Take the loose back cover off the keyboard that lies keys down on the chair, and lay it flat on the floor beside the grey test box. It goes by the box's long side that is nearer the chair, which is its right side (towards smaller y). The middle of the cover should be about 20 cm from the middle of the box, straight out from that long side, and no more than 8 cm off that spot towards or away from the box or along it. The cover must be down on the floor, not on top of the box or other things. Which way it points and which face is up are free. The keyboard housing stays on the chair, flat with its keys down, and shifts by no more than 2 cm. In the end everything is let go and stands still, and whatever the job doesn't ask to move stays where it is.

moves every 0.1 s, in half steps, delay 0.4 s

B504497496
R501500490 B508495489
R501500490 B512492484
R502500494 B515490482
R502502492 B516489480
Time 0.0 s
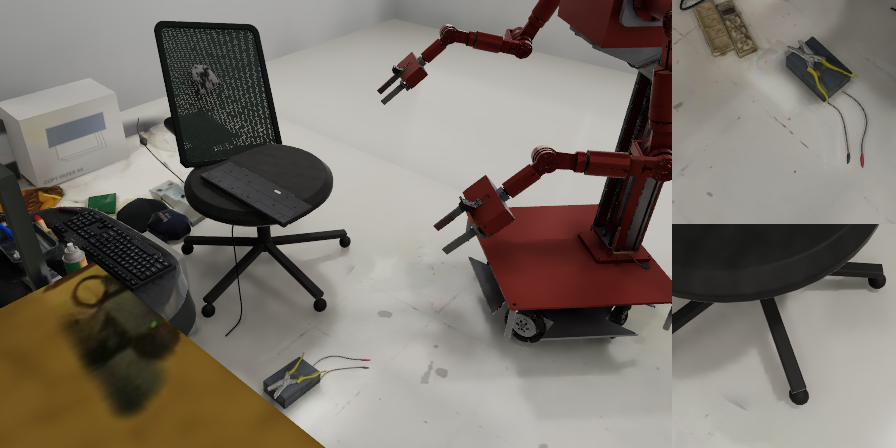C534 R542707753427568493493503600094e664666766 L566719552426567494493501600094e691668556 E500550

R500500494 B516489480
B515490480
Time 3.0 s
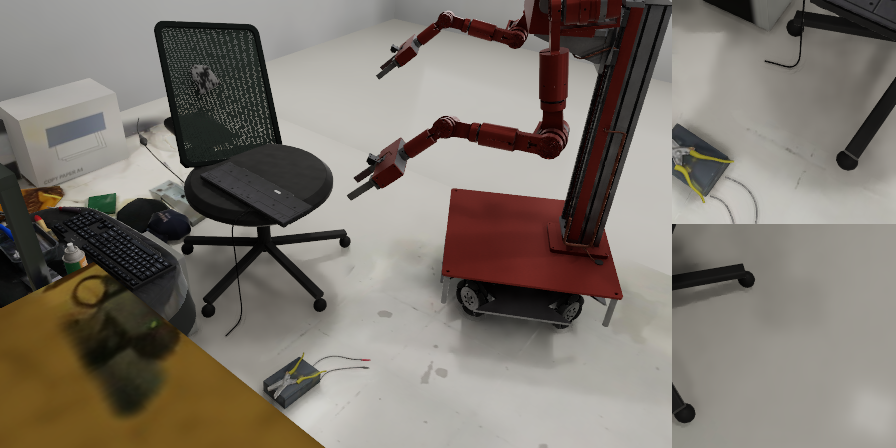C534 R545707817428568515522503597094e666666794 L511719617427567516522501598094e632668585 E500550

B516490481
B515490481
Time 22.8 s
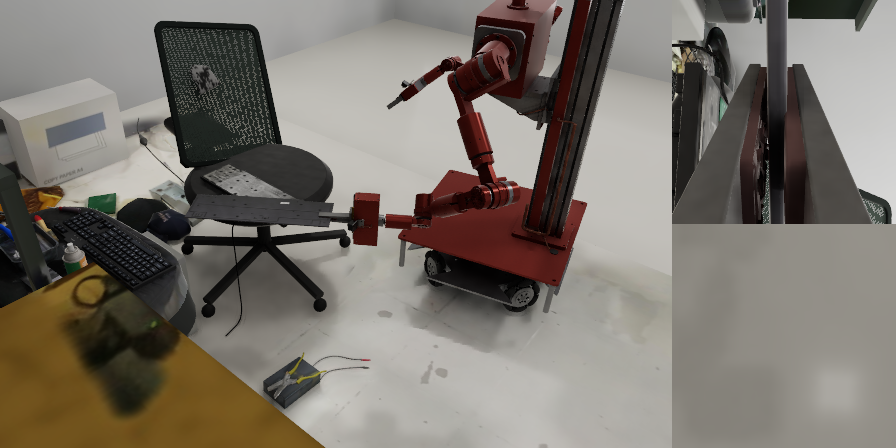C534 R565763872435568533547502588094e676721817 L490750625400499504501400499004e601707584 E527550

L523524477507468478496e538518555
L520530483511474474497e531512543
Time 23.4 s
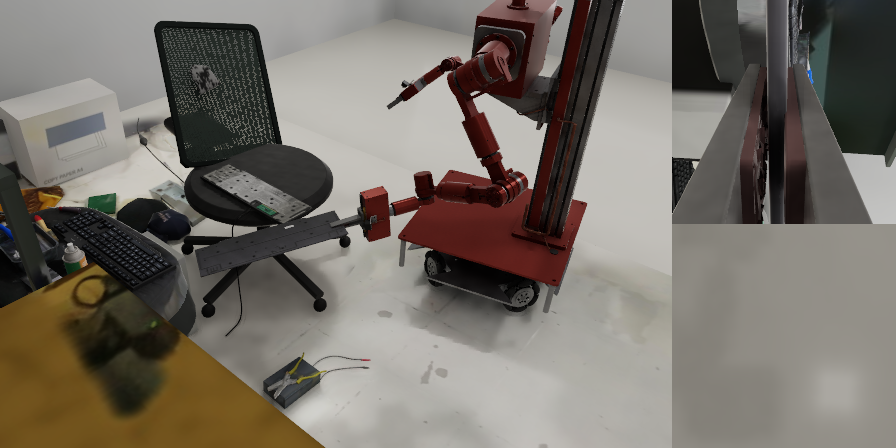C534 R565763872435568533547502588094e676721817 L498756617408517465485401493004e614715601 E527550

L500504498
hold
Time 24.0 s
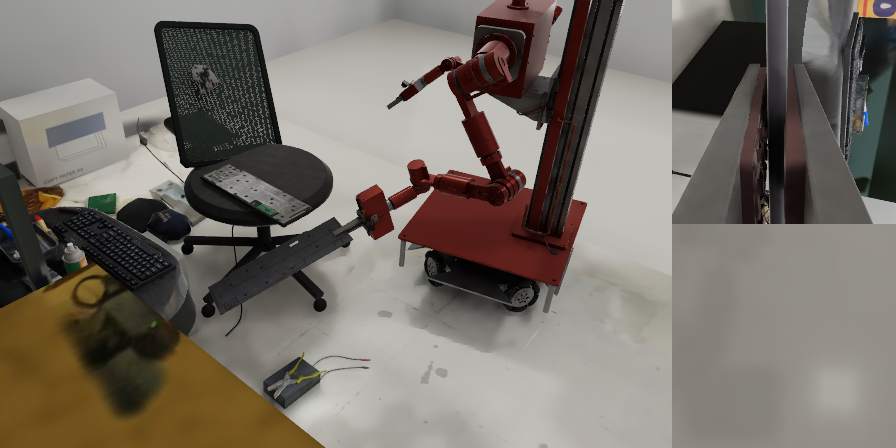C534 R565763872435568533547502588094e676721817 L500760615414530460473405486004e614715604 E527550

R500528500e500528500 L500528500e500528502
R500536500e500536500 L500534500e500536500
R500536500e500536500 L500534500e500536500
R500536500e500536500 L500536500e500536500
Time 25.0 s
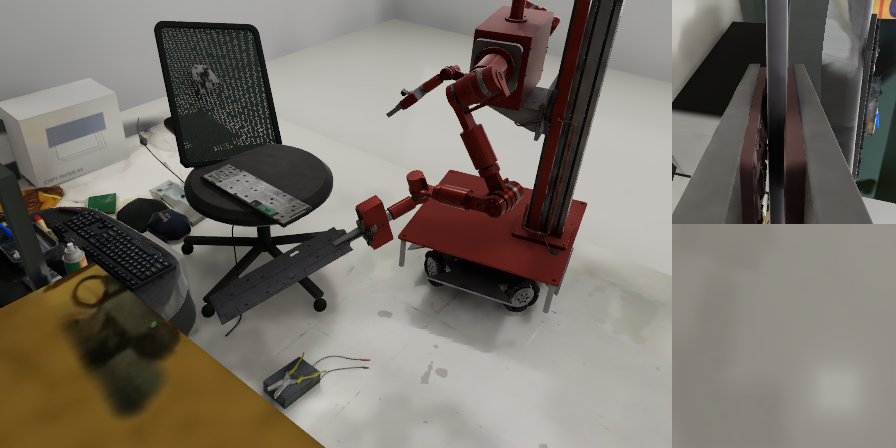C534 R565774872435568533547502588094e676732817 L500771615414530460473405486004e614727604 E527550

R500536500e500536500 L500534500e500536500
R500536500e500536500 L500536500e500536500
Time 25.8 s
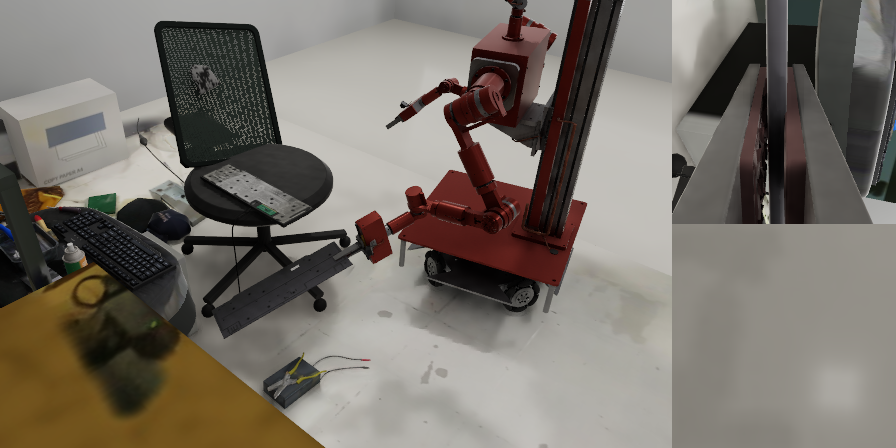C534 R565788872435568533547503588094e676746817 L500785615414530460473405486004e614740604 E527550

R500536500e500536500 L500536500e498536500
R500536500e500536500 L500536500e500536502
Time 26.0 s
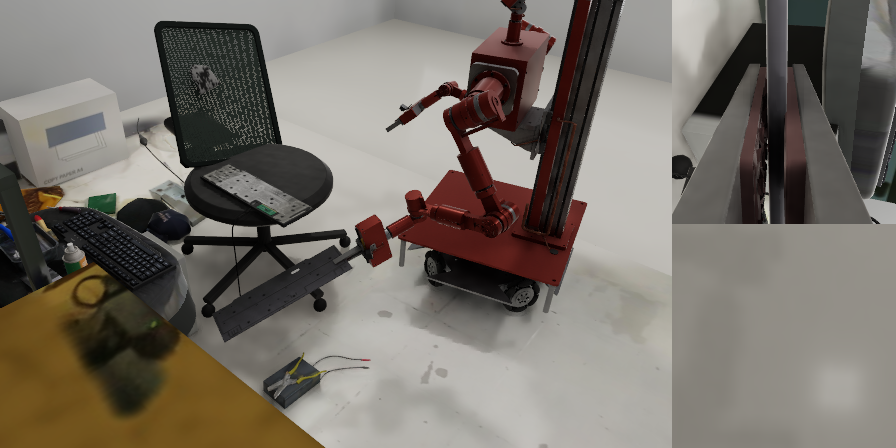C534 R565792872435568533547503588094e676750817 L500789615414530459473405486004e614744604 E527550

R500536500e500536500 L500536500e500536502
R500536500e500536500 L500536500e498536500
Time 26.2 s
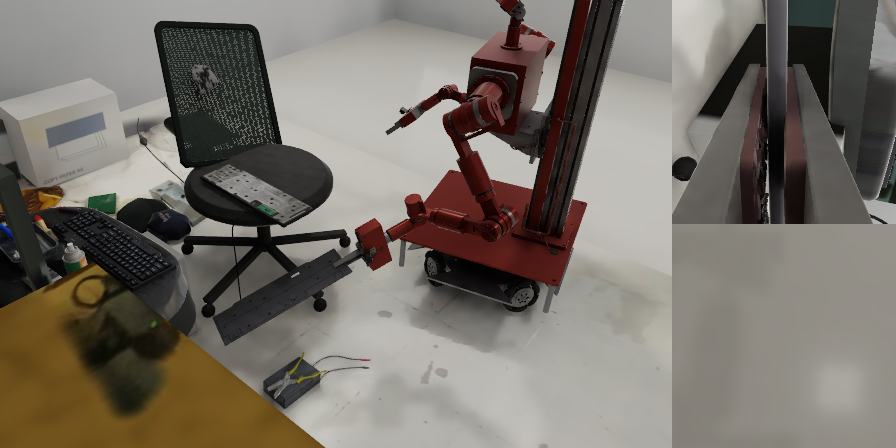C534 R565795872435568533547503588094e676753817 L500792615414530459473405486004e614748604 E527550

R500536500e500536500 L500536500e498536500
R500536500e500536500 L500536500e500536502
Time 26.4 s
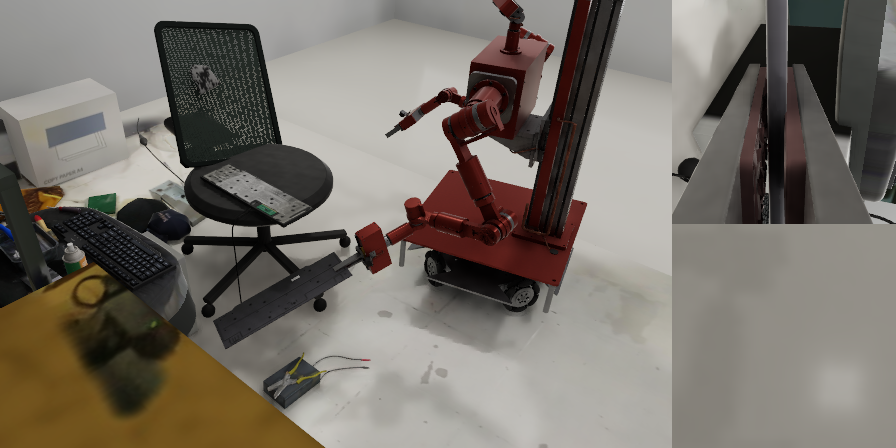C534 R565799872435568533547503588094e676757817 L500796615414530459473405486004e614751604 E527550

R500536500e500536500 L500536500e500536502
R500536500e500536500 L500536500e498536500
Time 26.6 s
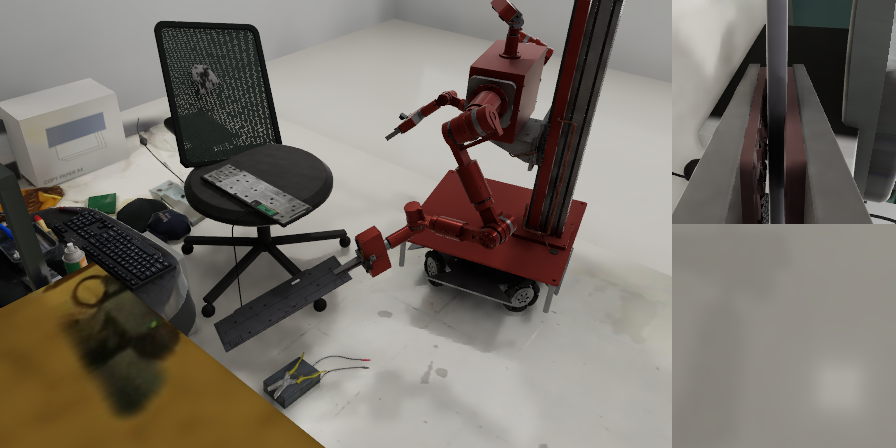C534 R565802872435568533547503588094e676760817 L500798615414530459473405486004e614754604 E527550

R500536500e500536500 L500536500e498536500
R500536500e500536500 L500536500e500536500
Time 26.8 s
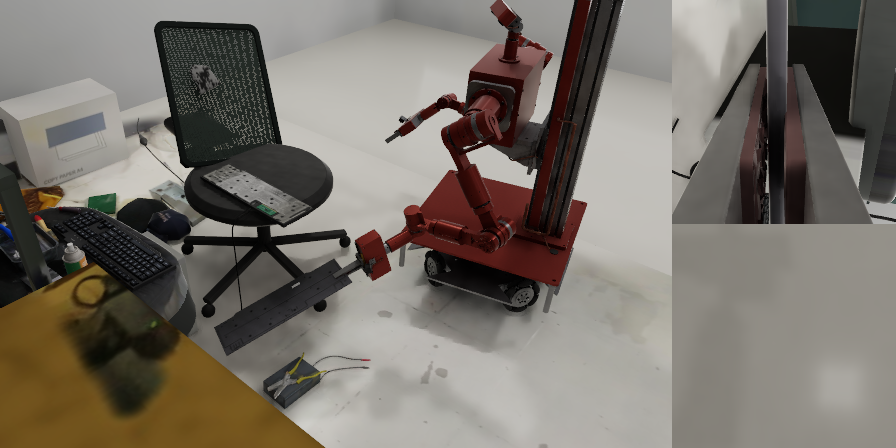C534 R565805872435568533547503588094e676763817 L500802615414530459473405486004e614757604 E527550

R500536500e500536500 L500536500e500536500
R500536500e500536500 L500536500e500536500
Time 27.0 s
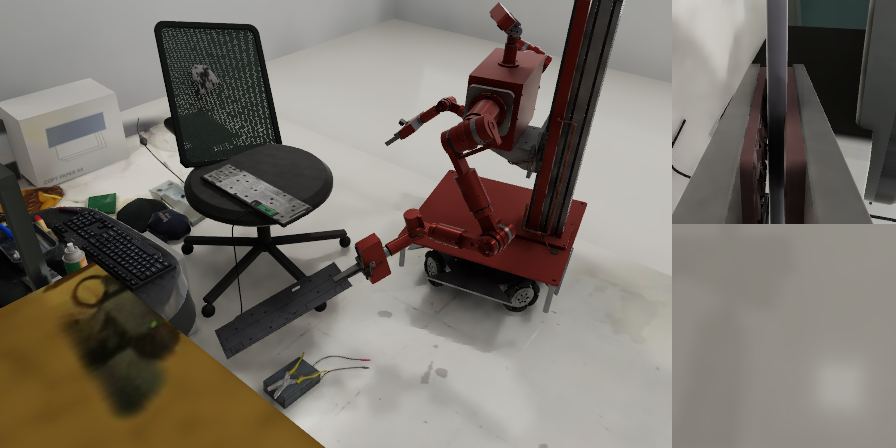C534 R565809872435568533547503588094e676767817 L500806615414530459473405486004e614762604 E527550

R500536500e500536500 L500536500e500536500
R500534500e500536500 L500536500e500536500
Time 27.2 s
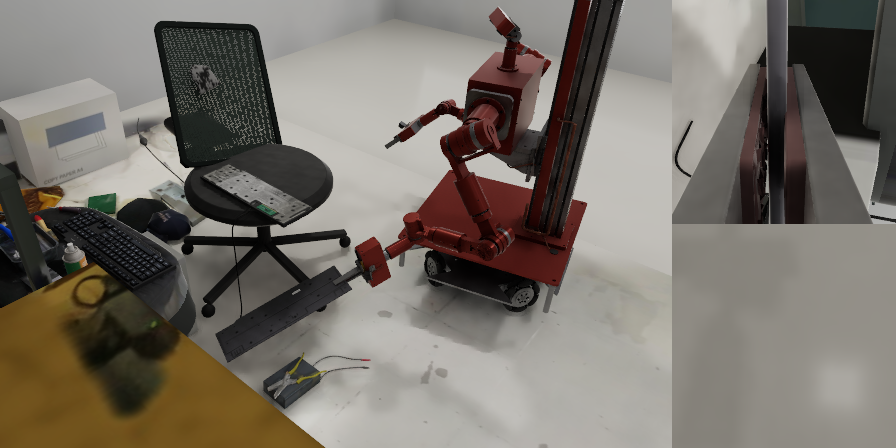C534 R565813872435568533547503588094e676771817 L500810615414530459473405486004e614765604 E527550

R500536500e500536500 L500536500e500536500
R500536500e500536500 L500536500e500536500
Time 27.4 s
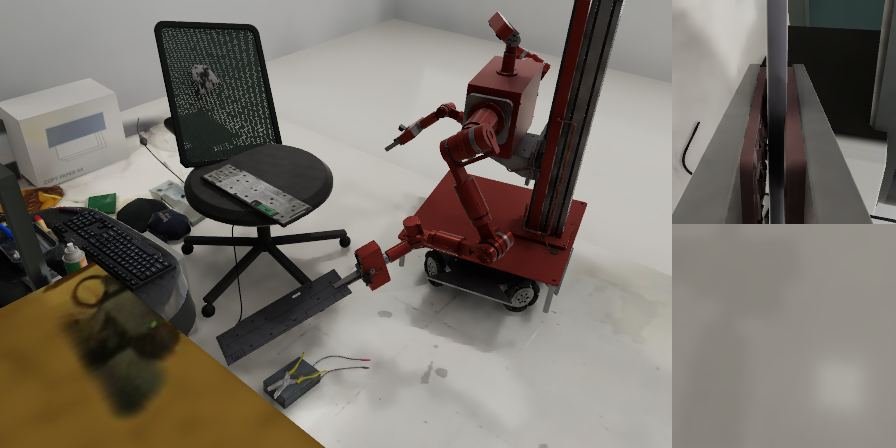C534 R565816872435568533547503588094e676774817 L500813615414530459473405486004e614769604 E527550

R500524500e500524500 L500524500e500524500
R500512500e500512500 L500510500e500512500
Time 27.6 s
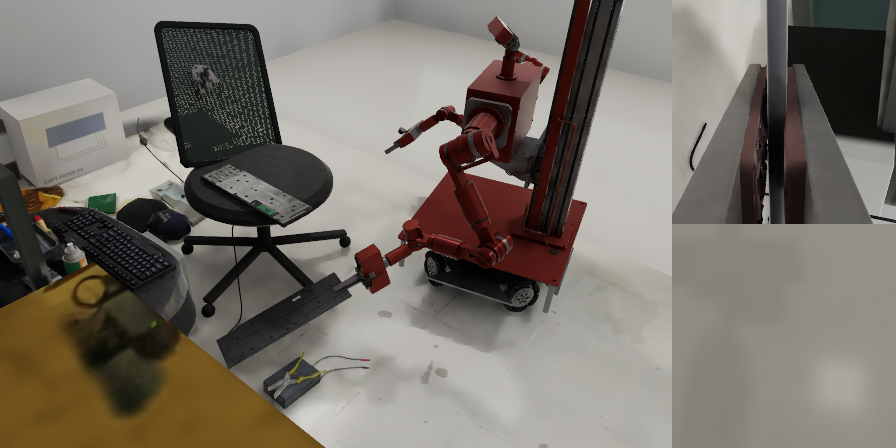C534 R565819872435568533547503588094e676777817 L500816615414530459473405486004e614772604 E527550

R500506500e500506500 L500504500e500506500
R500506500e500508502 L500506500e500508500
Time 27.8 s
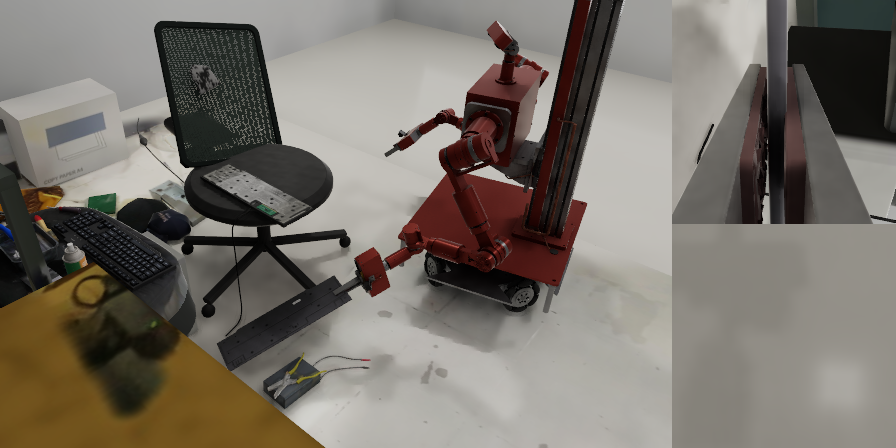C534 R565824872435568533547503588094e676781817 L500821615414530459473405486004e614775604 E527550

R500506500e500510502 L500506500e500510500
R502506500e500512500 L500504500e500512500
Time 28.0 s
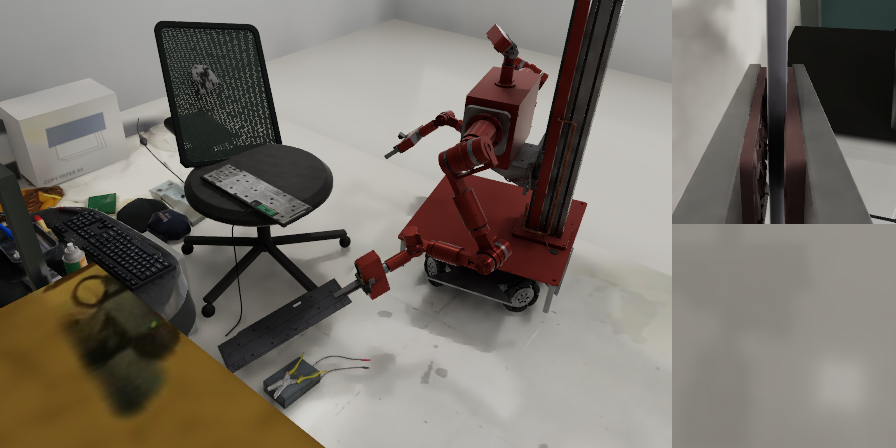C534 R565825872435568533547502588094e676782817 L500822615414530460473405486004e614777604 E527550

R500506500e500510500 L500506500e500510500
R500504500e500506500 L500506498e498508500
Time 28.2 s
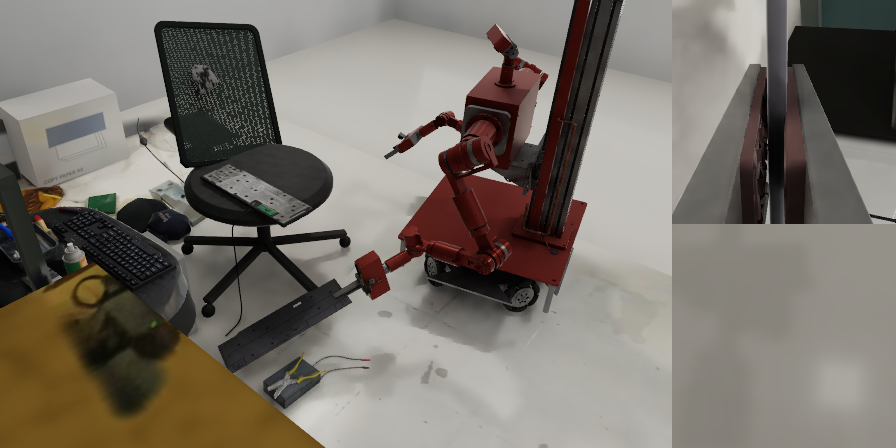C534 R565825872435568533547502588094e676783817 L500822615414530459473405487004e614777604 E527550

R500506500e500508500 L500506500e500508500
R500506500e500510500 L500504500e500510500
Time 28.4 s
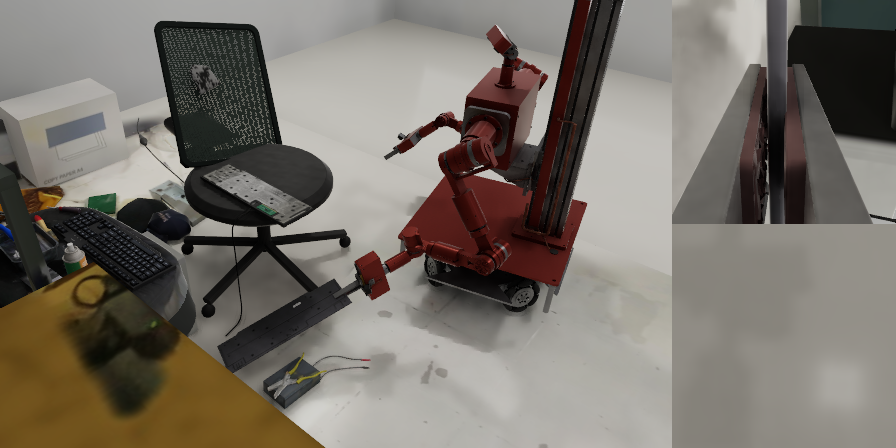C534 R565826872434568533547502588094e676783817 L500823615414530460473405486004e614778604 E527550

R500506500e500512502 L500504500e500512500
R500506500e500510500 L500508500e500510500
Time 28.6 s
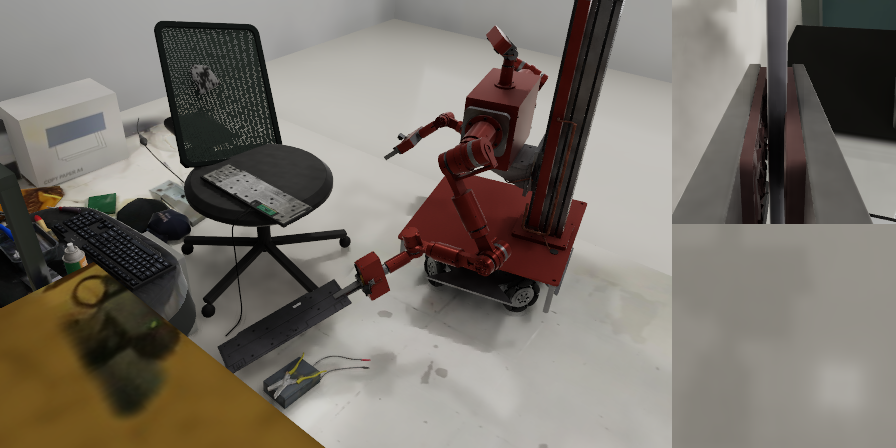C534 R565826872435568533547502588094e676784817 L500823615414530460473405486004e614778604 E527550

R500506500e500508500 L500506500e498508500
R500506500e500510500 L500506500e500510500
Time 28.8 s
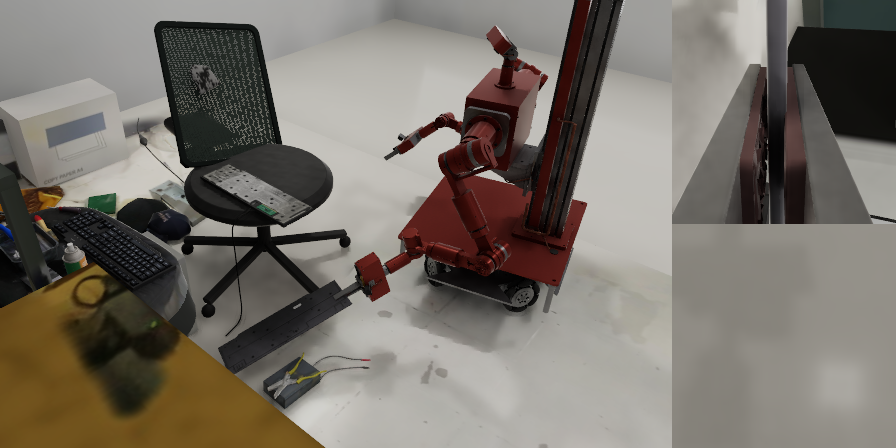C534 R565827872435568533547502588094e676784817 L500823615414530460473405486004e614779604 E527550

Re500510502 Le500510500
Re500504500 Le500504500
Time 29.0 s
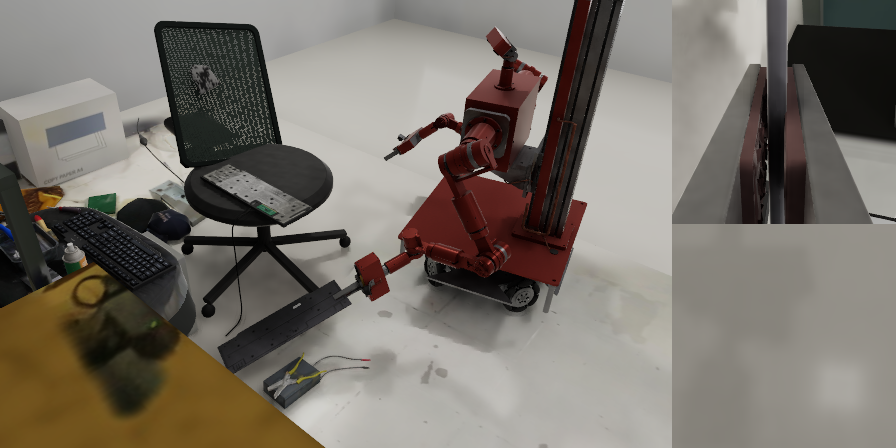C534 R565827872434568533547502588094e676785817 L500824615414530460473405486004e614779604 E527550

Re500500500 Le498500500
Re502500500 Le498500500
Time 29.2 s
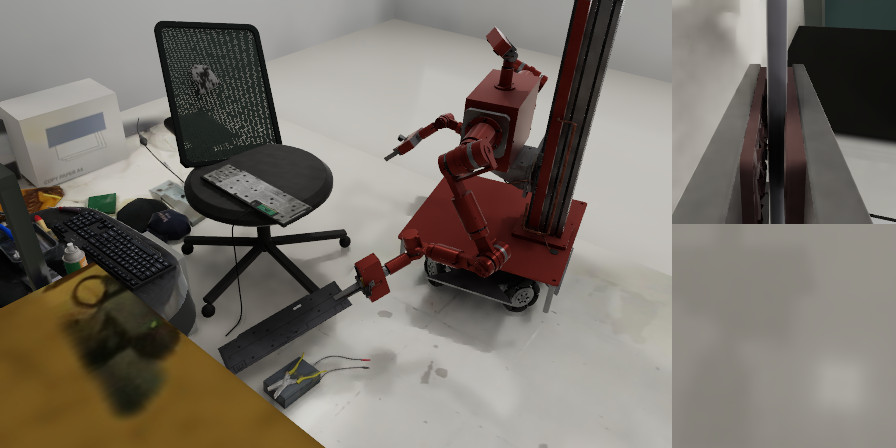C534 R565828872435568533547502588094e676785817 L500825615414530460473405486004e614779604 E527550

Re502500500 Le500500500
hold
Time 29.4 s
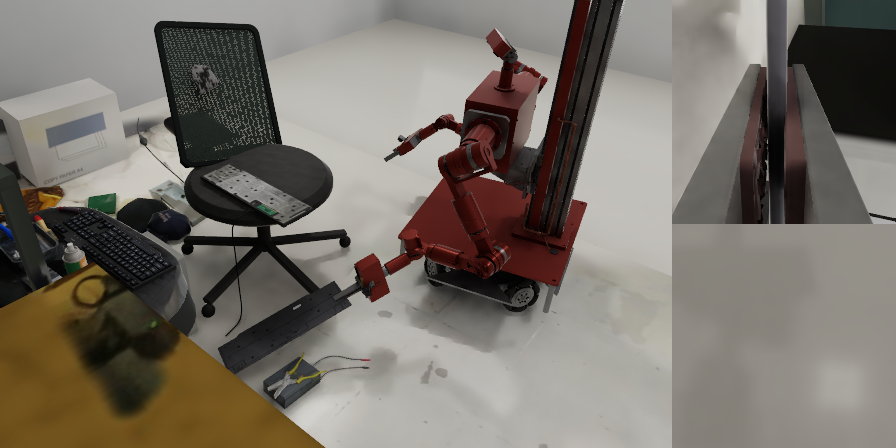C534 R565828872435568533547502588094e676786817 L500825615414530460473405486004e614780604 E527550

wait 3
L490504502500500500514
L478508503
L456516507498500504496
L440524512498500504489
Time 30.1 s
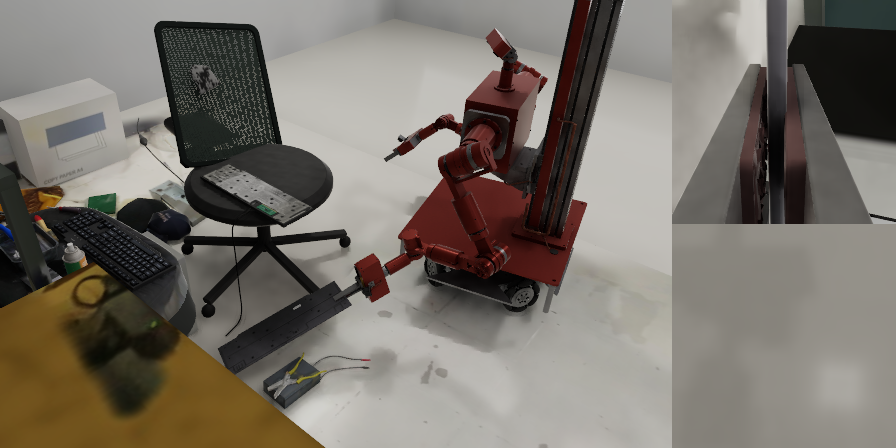C534 R565828872435568533547502588094e676786817 L500825615414530460473405486004e614780604 E527550

L432526514498500504500
L428526514498500504500
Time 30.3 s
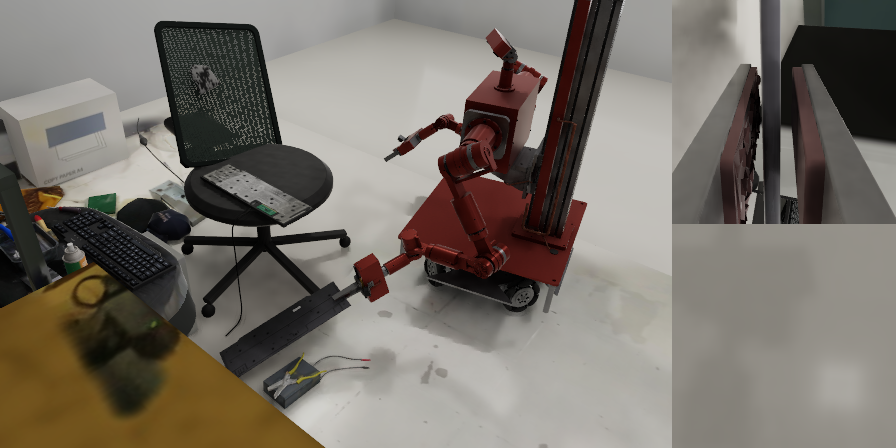C534 R565828872435568533547502588094e676786817 L499825615414530459473405486013e613781605 E527550

L426526514498500504500
L426526514498500506500
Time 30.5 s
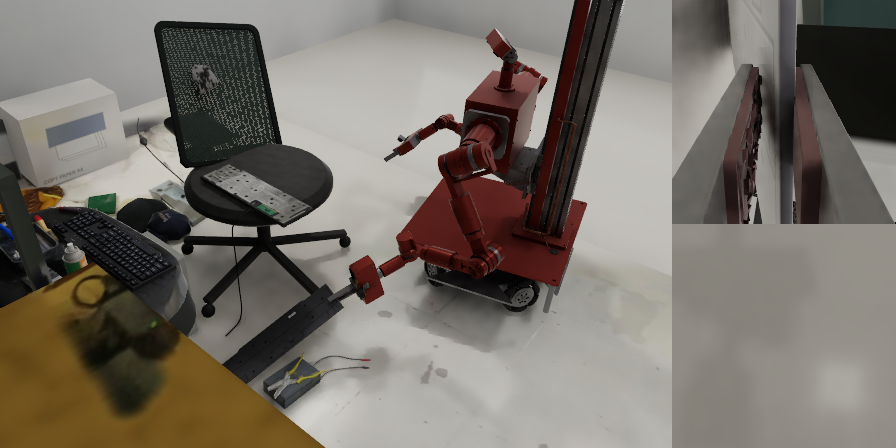C534 R565828872435568533547502588094e676786817 L494828616414529459474404487008e609783606 E527550

L430526514498500506492
L432526514498500504492e439506548
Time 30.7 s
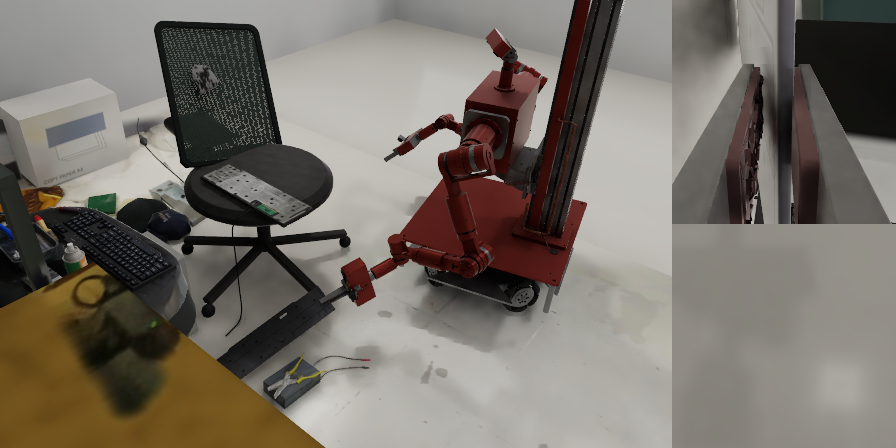C534 R565828872435568533547502588094e676786817 L485832617413528459475404488008e600785610 E527550

L444530512498500502495e447504547
L458536509
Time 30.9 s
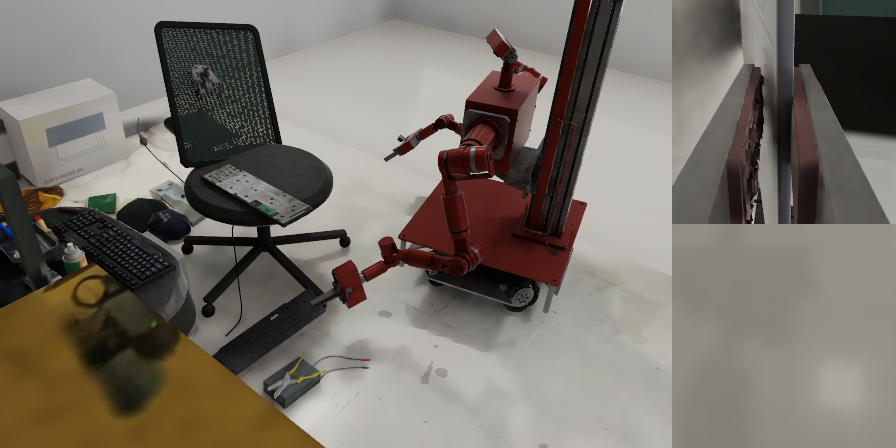C534 R565828872435568533547502588094e676786817 L479834619413526459477403488008e595786613 E527550

L474534507
L488532504500500502500
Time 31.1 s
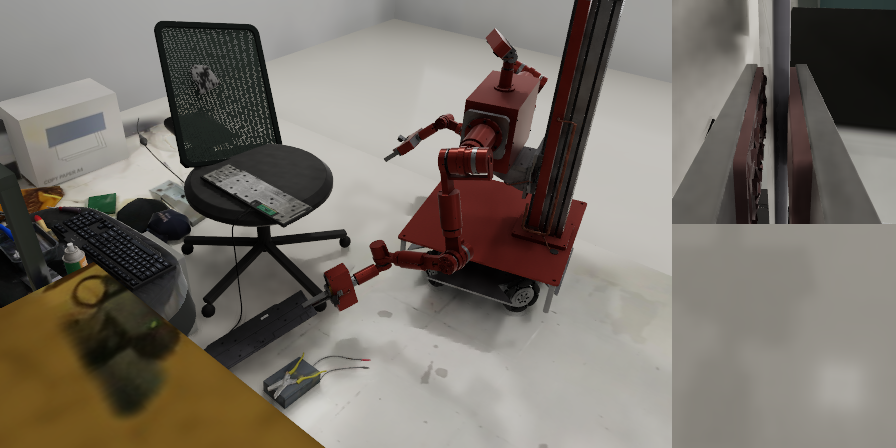C534 R565828872435568533547502588094e676786817 L470838620412524458479403490004e587787619 E527550

L496530502
L496524502
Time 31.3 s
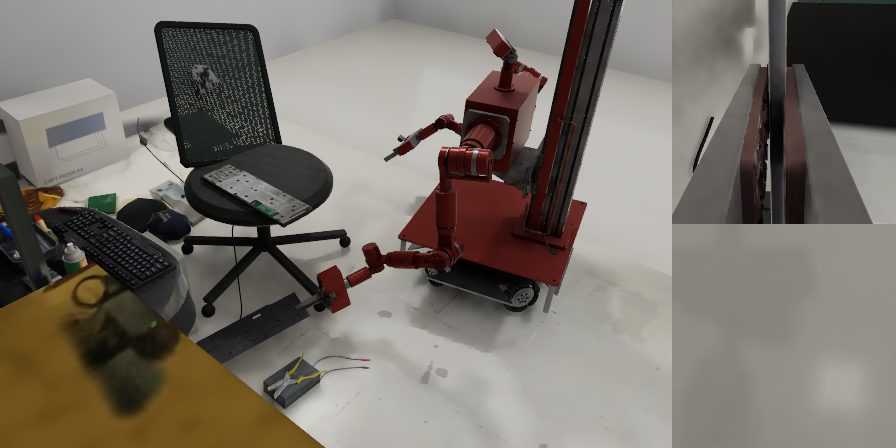C534 R565828872435568533547502588094e676786817 L466842621412524458479403490004e582787623 E527550

L498516502
L498508502
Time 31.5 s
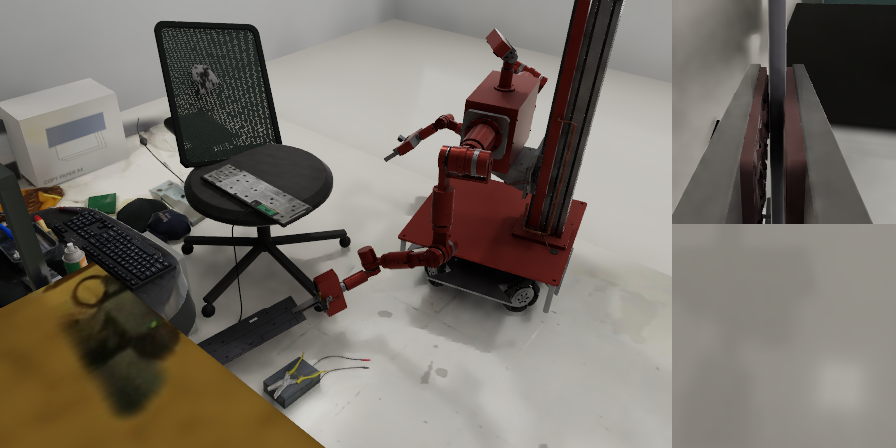C534 R565828872435568533547502588094e676786817 L465846620412523458479403489004e578786625 E527550

L500504500500500500514
L500502500500500500508
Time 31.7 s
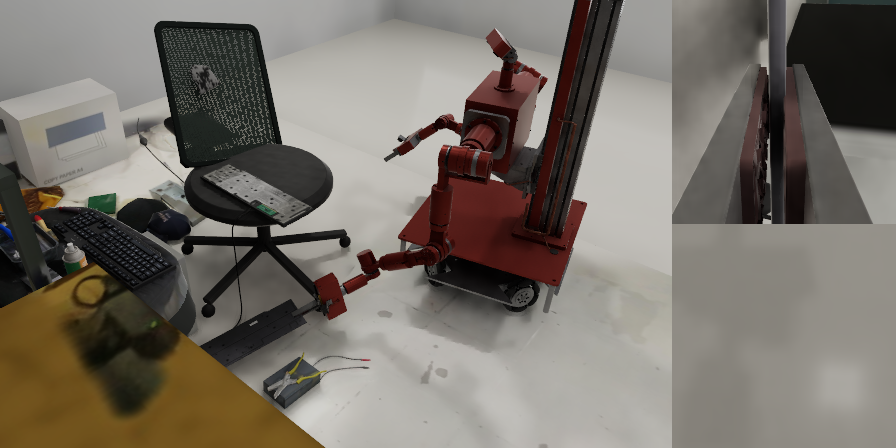C534 R565828872435568533547502588094e676786817 L465849620412523458479403490004e576786627 E527550

hold
hold
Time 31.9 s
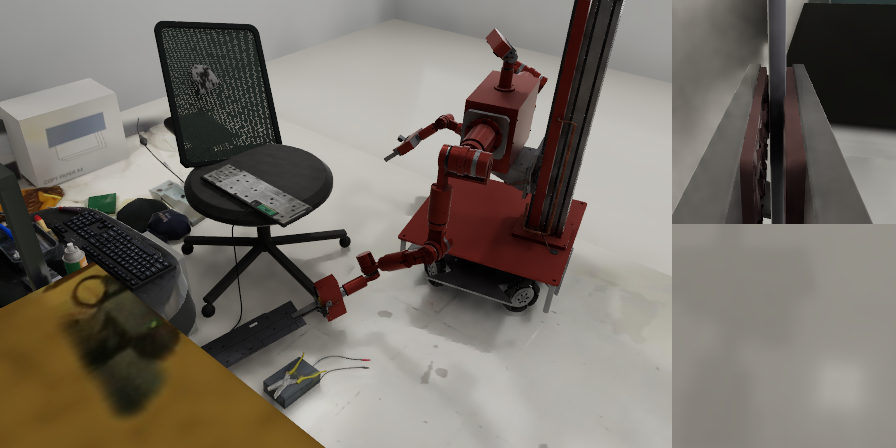C534 R565828872435568533547502588094e676786817 L465850621412523458479403490004e575786628 E527550

hold
hold
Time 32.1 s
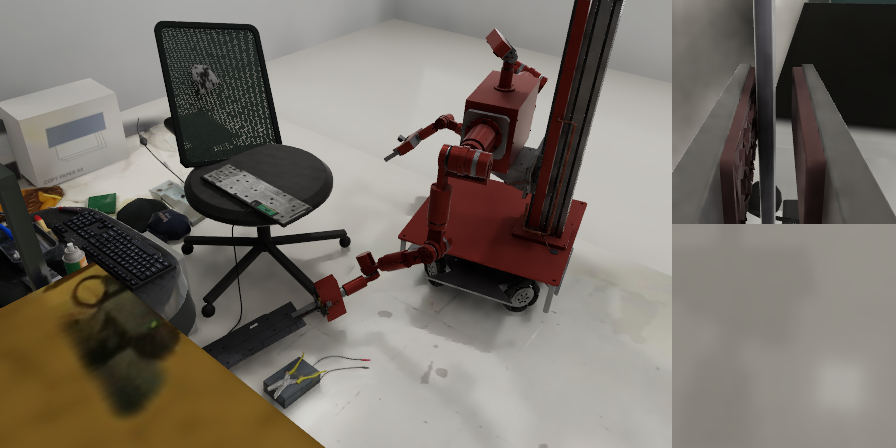C534 R565828872435568533547502588094e676786817 L465850621412523458479403490012e575786628 E527550

hold
L500504500500500500504
